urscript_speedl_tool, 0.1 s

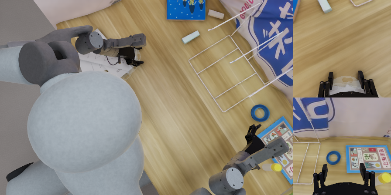R 384 1036 39, 66 56 50, 60 1 -80, 71. L -31 1219 374, 65 76 8, 12 0 -99, 54. Camera 1235, 0 99 16, 100 0 0

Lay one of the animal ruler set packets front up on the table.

speedl(in_tool([0.000, 0.000, 0.000, 0.00, 0.00, 0.00]), a=5) # right
rq_move(0) # right
speedl(in_tool([-0.032, 0.000, -0.027, 0.00, 0.00, 0.00]), a=5) # left
rq_move(61) # left
